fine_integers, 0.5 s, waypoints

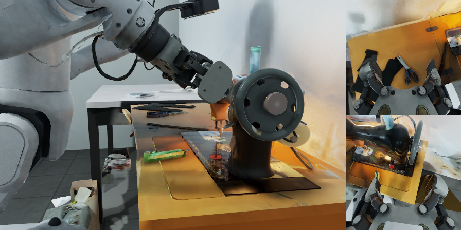R 348 -347 176, 77 21 -61, 27 -96 0, 121. L 425 337 169, 73 -21 -65, -25 -97 2, 119. Camera 215 -792 222, 16 97 -19, 99 -17 0
34802,-34694,17574,-26862,-3620,-13316,12060,42537,33698,16924,27211,-3322,12549,11888

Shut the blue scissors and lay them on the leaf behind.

34802,-34694,17574,-26862,-3620,-13316,12060,30294,31649,5786,29879,-3542,7636,10442
